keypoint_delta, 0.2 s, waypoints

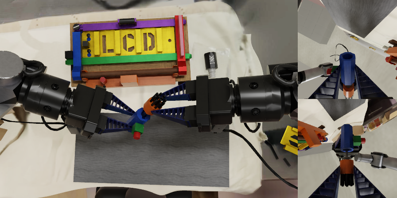R 31 549 39, -93 35 -7, -11 -46 -88, 30. L -21 618 8, 90 31 -29, 12 47 87, 32. Camera 749, 3 100 10, 100 -3 0

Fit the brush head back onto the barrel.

R496505497497485473503512526 L500500500496485472504516528
